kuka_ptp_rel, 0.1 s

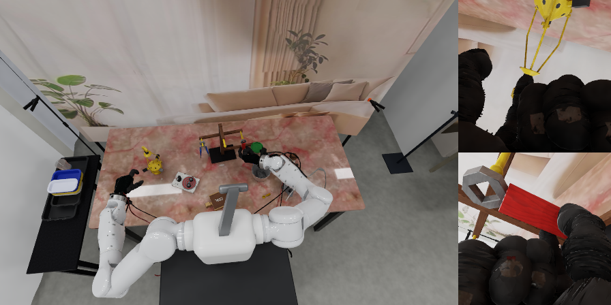R joints -53 -43 28 -75 -152 19 -31, 561 -148 165, 91 11 -41, 13 -99 1, 16, tips 17 -129 196, 10 -162 195, 8 -122 129, 21 -120 123, 32 -118 111. L joints 132 -42 -119 -98 20 -25 8, 393 443 227, 47 -75 -46, 88 45 17, 39, tips -13 116 191, -12 171 193, -1 122 125, 9 123 120, 18 125 101. Camera -197 -17 1426, 50 -3 -86, -9 -100 -2

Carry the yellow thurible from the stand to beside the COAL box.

R: GRIP(0.0)
L: PTP_REL {A1 -5.15, A2 1.26, A3 3.85, A4 4.26, A5 -3.78, A6 -1.88, A7 -1.04}
L: GRIP(42.4)
